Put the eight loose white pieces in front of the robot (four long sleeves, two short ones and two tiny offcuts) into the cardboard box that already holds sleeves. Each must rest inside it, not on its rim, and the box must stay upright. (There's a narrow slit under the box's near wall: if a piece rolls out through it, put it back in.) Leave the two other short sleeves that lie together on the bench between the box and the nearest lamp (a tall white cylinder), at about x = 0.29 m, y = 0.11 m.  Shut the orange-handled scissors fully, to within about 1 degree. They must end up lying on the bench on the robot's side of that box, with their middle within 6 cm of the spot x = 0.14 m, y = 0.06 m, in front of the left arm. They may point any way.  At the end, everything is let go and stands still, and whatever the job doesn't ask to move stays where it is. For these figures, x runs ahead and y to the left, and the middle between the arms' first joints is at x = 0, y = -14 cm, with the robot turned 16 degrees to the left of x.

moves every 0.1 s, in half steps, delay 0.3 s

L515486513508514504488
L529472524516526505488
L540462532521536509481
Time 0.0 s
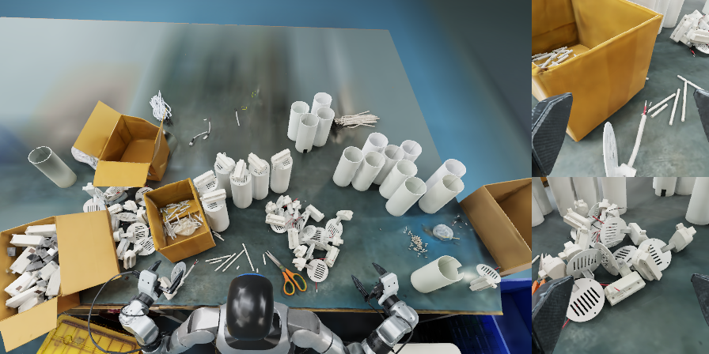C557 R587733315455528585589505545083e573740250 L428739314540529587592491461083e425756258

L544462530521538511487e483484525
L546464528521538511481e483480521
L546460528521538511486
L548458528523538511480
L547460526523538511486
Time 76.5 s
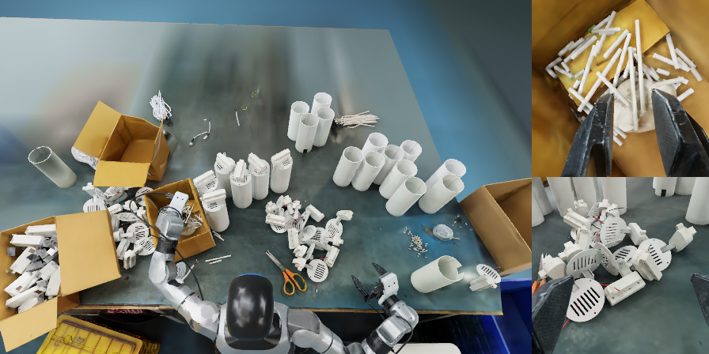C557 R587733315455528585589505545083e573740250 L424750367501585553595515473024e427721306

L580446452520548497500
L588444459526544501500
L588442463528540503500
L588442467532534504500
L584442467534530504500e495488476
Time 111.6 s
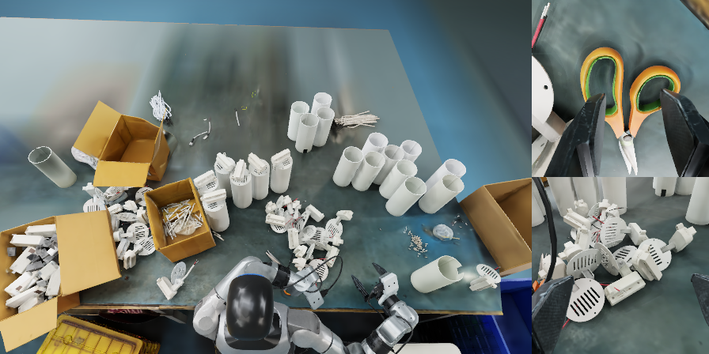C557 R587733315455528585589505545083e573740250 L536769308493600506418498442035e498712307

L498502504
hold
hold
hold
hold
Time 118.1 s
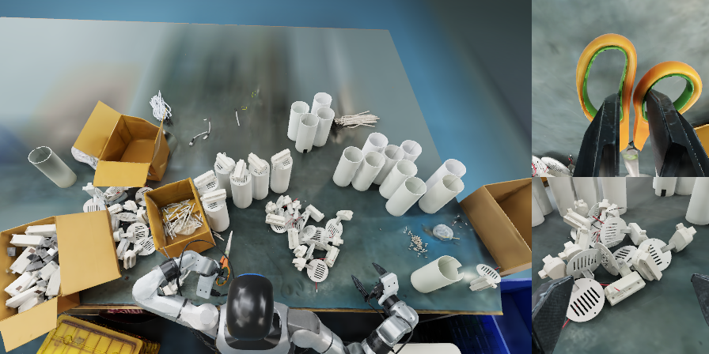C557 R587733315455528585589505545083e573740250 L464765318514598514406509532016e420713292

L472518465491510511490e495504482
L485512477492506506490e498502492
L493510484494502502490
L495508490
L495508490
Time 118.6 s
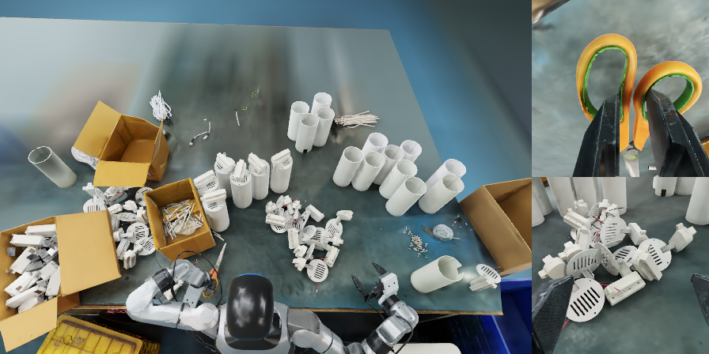C557 R587733315455528585589505545083e573740250 L455769310506599510409501541016e418714285

L495508488
L495508488494500502490
L498506492
L498506494
L500504496
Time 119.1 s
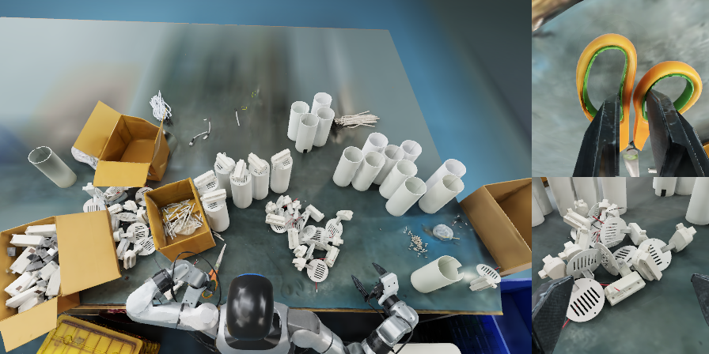C557 R587733315455528585589505545083e573740250 L455770309506599510409501541016e418714284

hold
hold
hold
hold
L500510500
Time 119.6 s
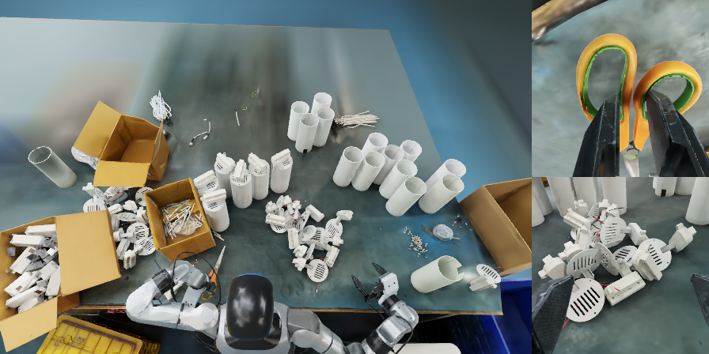C557 R587733315455528585589505545083e573740250 L455770308505600508409501541016e418714284

L500522500
L500526500
L500522502
L502516502
L502514502
L502508502502500500514
L500504500500500500512
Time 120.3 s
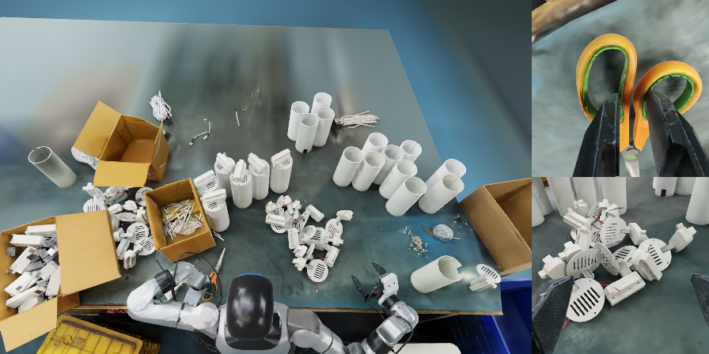C557 R587733315455528585589505545083e573740250 L454775308504600508409501541016e418715285

L500500500500500500509
hold
hold
hold
L500474500
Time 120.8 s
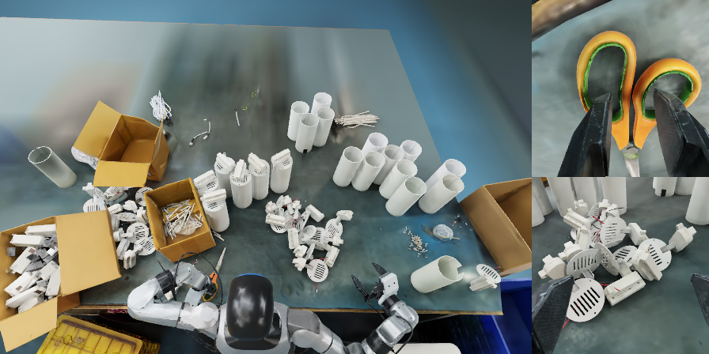C557 R587733315455528585589505545083e573740250 L455776308504600508409500541026e418715286

L500450500
L504422498498500496515
L504408496498500496515
L506436494498500496508
L506468492
L504492496
L502494500
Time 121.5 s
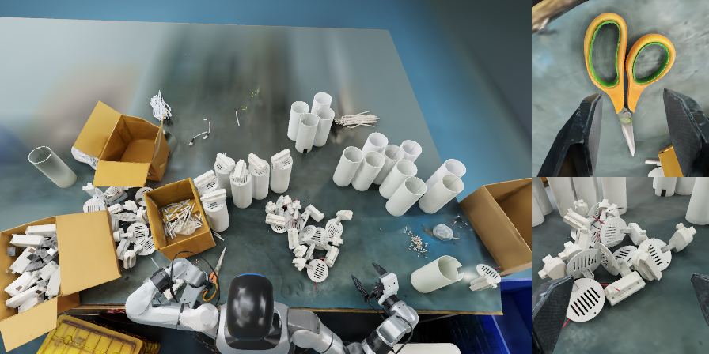C557 R587733315455528585589505545083e573740250 L454764309504599509409499541040e418714284

L502496502
L502496502
L502496502
hold
hold
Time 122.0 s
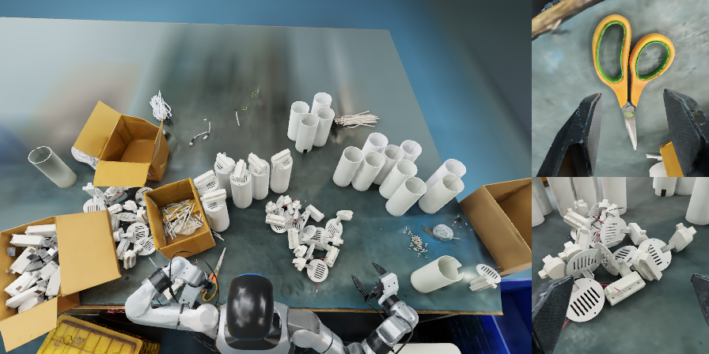C557 R587733315455528585589505545083e573740250 L454761308504600508409501541040e418713283

hold
hold
hold
hold
hold
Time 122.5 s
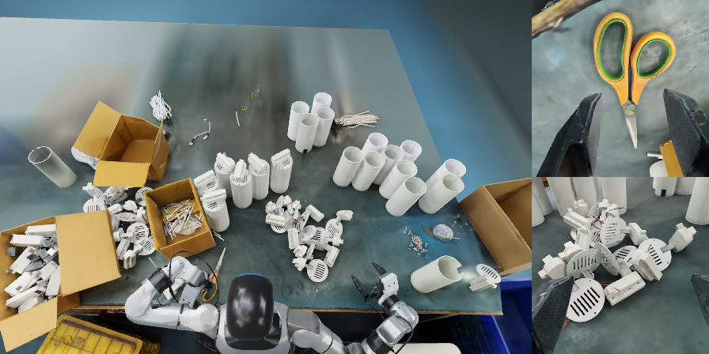C557 R587733315455528585589505545083e573740250 L455761308505600508409501541040e418713283

hold
hold
hold
hold
hold
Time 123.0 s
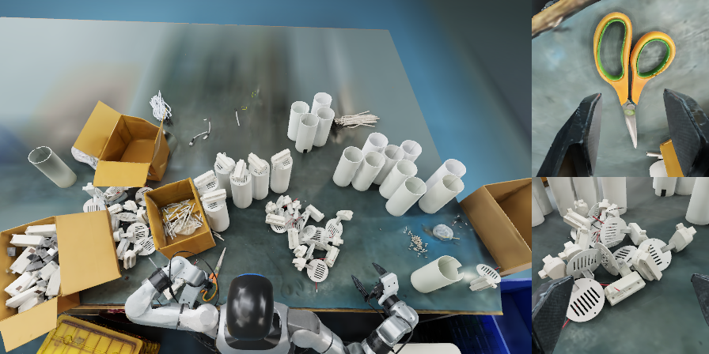C557 R587733315455528585589505545083e573740250 L455761308505600508409501541040e418713283

hold
hold
hold
hold
hold
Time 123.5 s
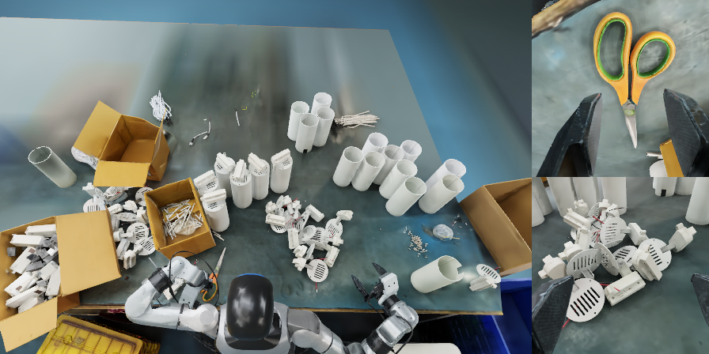C557 R587733315455528585589505545083e573740250 L455761308505600508409501541040e418713283

done
